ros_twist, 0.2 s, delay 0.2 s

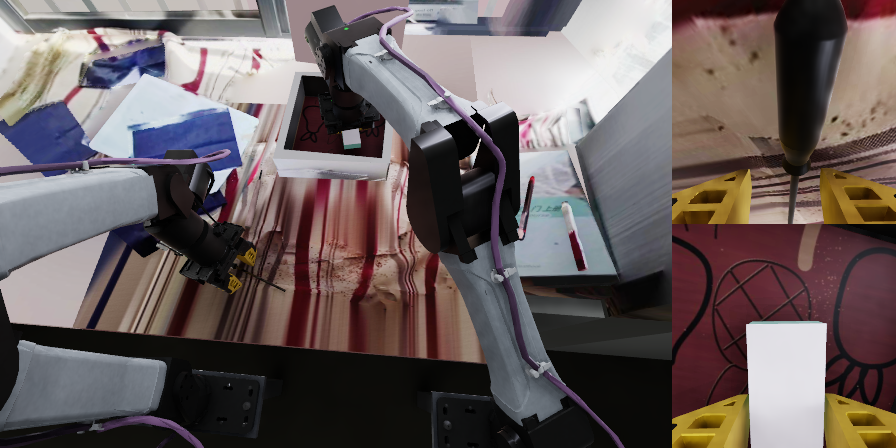R 508 27 41, 31 0 -95, 19 -98 6, 33. L 201 196 13, -11 -29 -95, 94 -35 -1, 31. Camera 54 -5 571, 41 7 -91, 8 -100 -4

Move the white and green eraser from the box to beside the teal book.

right_twist: {linear: {x: -0.001, y: -0.009, z: 0.041}, angular: {x: 0.02, y: -0.06, z: 0.00}}
right_gripper: {position: 0.000}
left_twist: {linear: {x: 0.000, y: 0.000, z: 0.000}, angular: {x: 0.00, y: 0.00, z: 0.00}}
left_gripper: {position: 0.030}
